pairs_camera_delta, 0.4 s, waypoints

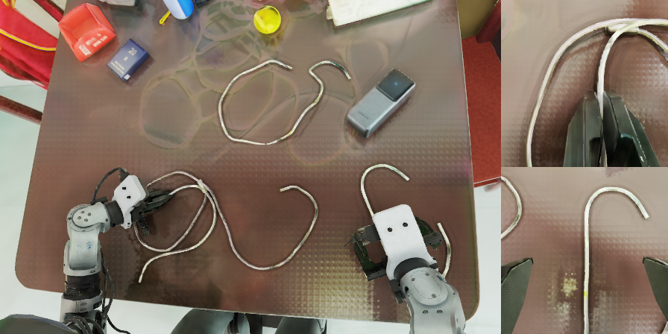R 215 100 597, -2 -39 92, 94 -33 -12, 81. L -171 60 783, 79 -25 56, 50 80 -34, 4. Camera 727, -22 -24 -95

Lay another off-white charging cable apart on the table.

R: position x=+0 y=+0 z=+0 rotation rx=+0.1 ry=+0.0 rz=+0.1 grip=+1 | L: position x=-68 y=-38 z=-142 rotation rx=+0.3 ry=+0.8 rz=-7.9 grip=-4
